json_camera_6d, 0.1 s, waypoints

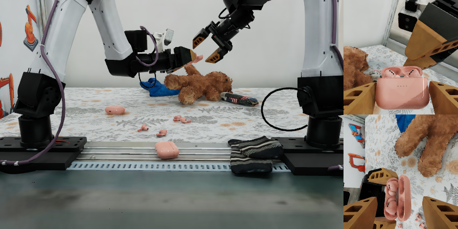R 99 -203 998, -67 54 51, 70 67 22, 53. L 54 -179 995, 92 -13 37, 36 -10 -93, 60. Camera 263, 0 -96 -27
{"right": {"position": [0.099, -0.203, 0.998], "rotation": [0.225, -0.508, 0.832, 0.704, 0.675, 0.222], "gripper": 0.053}, "left": {"position": [0.054, -0.179, 0.995], "rotation": [-0.161, -0.986, 0.045, 0.359, -0.101, -0.928], "gripper": 0.060}}

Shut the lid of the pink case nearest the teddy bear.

{"right": {"position": [0.064, -0.187, 0.997], "rotation": [0.271, -0.470, 0.840, 0.679, 0.712, 0.179], "gripper": 0.053}, "left": {"position": [0.054, -0.179, 0.995], "rotation": [-0.158, -0.986, 0.042, 0.362, -0.098, -0.927], "gripper": 0.050}}
